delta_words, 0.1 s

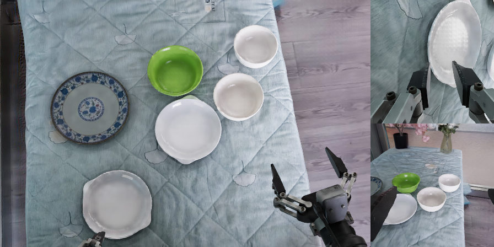R 198 946 295, -28 25 92, 95 -2 30, 100. L -170 1146 179, 20 75 63, 27 -66 70, 25. Camera 1208, 0 94 35, 100 0 0

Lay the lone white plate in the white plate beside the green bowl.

L left 2 down 9 near 3 tipnear 2 ccw 1 tipright 2 close 1
